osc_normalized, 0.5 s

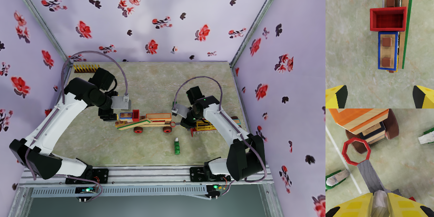R 239 -180 107, 9 29 -95, 91 -41 -4, 15. L 256 145 225, 20 -24 -95, -98 -2 -20, 70. Camera -121 -44 912, 48 -3 -88, -2 -100 2

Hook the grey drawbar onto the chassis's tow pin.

[0.004, -0.001, -0.002, -0.006, 0.000, 0.001, 1.00, 0.000, 0.000, 0.000, 0.000, 0.000, 0.000, -0.50]
